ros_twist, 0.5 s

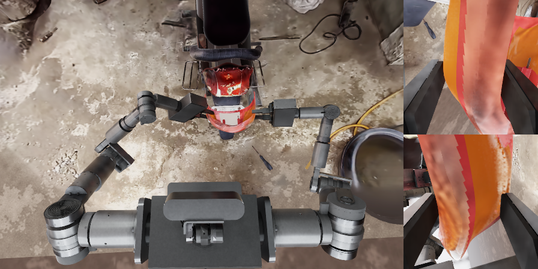R 441 -221 708, 7 98 -21, -16 -20 -97, 40. L 444 -21 707, 5 -74 -67, 14 -66 74, 33. Camera 35 -2 1682, 31 1 -95, -1 -100 -1

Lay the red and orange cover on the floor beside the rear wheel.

right_twist: {linear: {x: -0.005, y: 0.003, z: -0.005}, angular: {x: -0.01, y: 0.01, z: 0.02}}
right_gripper: {position: 0.056}
left_twist: {linear: {x: 0.000, y: 0.000, z: 0.000}, angular: {x: 0.00, y: 0.00, z: 0.00}}
left_gripper: {position: 0.000}
